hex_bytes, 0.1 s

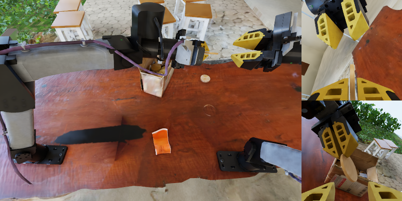R 234 229 316, -92 17 35, 24 -45 86, 31. L 153 247 328, 99 13 1, -10 82 -56, 4. Camera 552, -2 84 55, 100 2 0

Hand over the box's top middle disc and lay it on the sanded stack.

8017FC7FD800800800A7880480280A80A8077FFFC5
